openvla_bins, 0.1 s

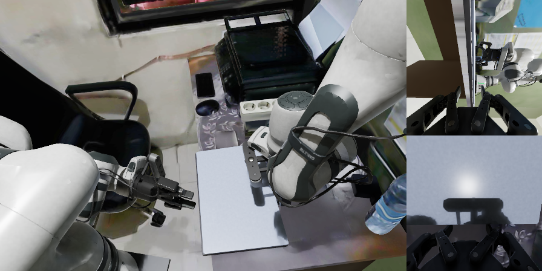R 213 158 778, 9 65 75, -8 -75 66, 89. L -35 189 770, 94 20 -27, -7 -66 -75, 57. Camera 704, -9 -66 -75

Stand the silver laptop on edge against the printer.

126 128 128 128 128 128 255 128 128 128 128 128 128 163
